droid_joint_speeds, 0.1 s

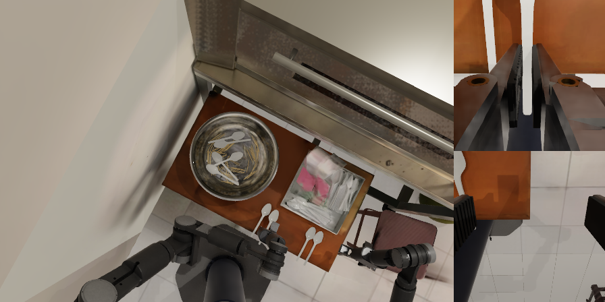R joints -45 71 64 -91 46 134 36, 422 -289 128, -21 0 -98, -1 -100 0, 72. L joints -119 -108 162 -91 -24 115 -82, 358 8 50, 0 0 -100, 0 -100 0, 6. Camera 453 240 1517, 8 3 -100, 46 -89 1

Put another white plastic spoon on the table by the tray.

[0.00, 0.00, 0.00, 0.00, 0.00, 0.00, 0.00, 0.00, -0.02, -0.01, 0.00, 0.04, -0.02, 0.00, 0.04, 0.92]
